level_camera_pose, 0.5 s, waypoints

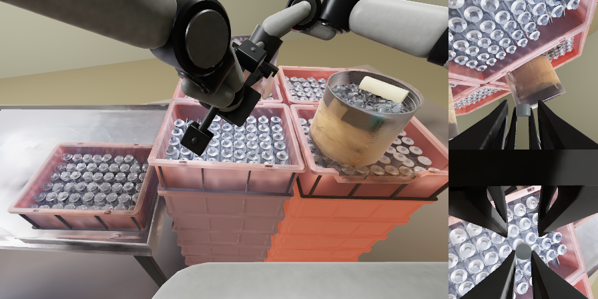R 19 257 416, -50 85 -20, -83 -39 40, 14. L 4 260 384, 2 69 72, -83 -39 39, 28. Base. Camera 1432, 0 71 70, 100 0 0
R505564354450585480417461540014 L501565346502569572417461539028 B500500500

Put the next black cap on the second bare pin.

R505564354451585480417461540008 L502565349502569573417461539029
